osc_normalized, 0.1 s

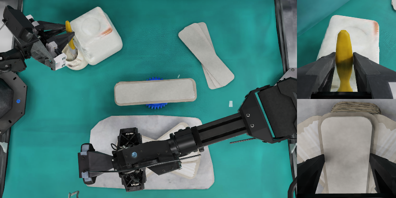R -168 43 61, 0 -1 -100, 99 13 0, 55. L 166 223 154, 61 -69 -39, -75 -67 1, 20. Camera -153 3 811, 20 0 -98, 1 -100 0

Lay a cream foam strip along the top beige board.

[-0.004, -0.002, -0.001, 0.002, 0.000, 0.006, -0.86, -0.001, 0.000, -0.015, -0.001, 0.000, -0.005, 0.79]
